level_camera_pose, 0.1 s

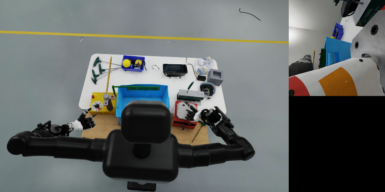R 308 1104 551, -45 18 88, 24 97 -8, 90, tips -41 101 189, -35 204 195, -47 126 145, -65 132 133, -87 137 128. L -302 1012 464, 55 -15 82, 11 99 11, 89, tips 33 80 193, 34 197 203, 41 119 149, 61 124 139, 84 127 136. Camera 1284, 1 87 50, 100 -2 0
R577776388455518588524597492090t500500500i500500500m500500500r500500500l500500500 L424753366555485582511599511089t500500500i500500500m500500500r500500500l500500500

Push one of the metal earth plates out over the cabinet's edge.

R577777387456519588524597492095 L424753366555485582511599511094t500501500i500499500
